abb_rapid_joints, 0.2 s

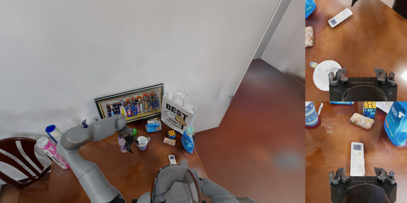R joints -56 47 -22 132 90 -40 75, 354 -104 83, 52 12 -84, 22 -97 0, 77. L joints 130 48 -62 -87 -46 -11 58, 452 205 164, -17 -33 -93, -89 46 0, 75. Camera -106 50 1297, 68 2 -73, 2 -100 -2
T_ROB_R: MoveAbsJ [-56.4,46.7,-22.4,132.0,89.6,-39.8,74.8], vmax, fine, tool0;
T_ROB_R: g_MoveTo 76.6;
T_ROB_L: MoveAbsJ [130.0,48.4,-61.6,-86.7,-45.9,-10.9,57.7], vmax, fine, tool0;
T_ROB_L: g_MoveTo 75.3;

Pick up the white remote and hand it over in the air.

T_ROB_R: MoveAbsJ [-52.1,45.4,-27.5,130.9,90.4,-36.2,74.3], vmax, fine, tool0;
T_ROB_R: g_MoveTo 75.9;
T_ROB_L: MoveAbsJ [129.5,47.9,-61.6,-87.9,-45.7,-11.6,57.8], vmax, fine, tool0;
T_ROB_L: g_MoveTo 75.8;
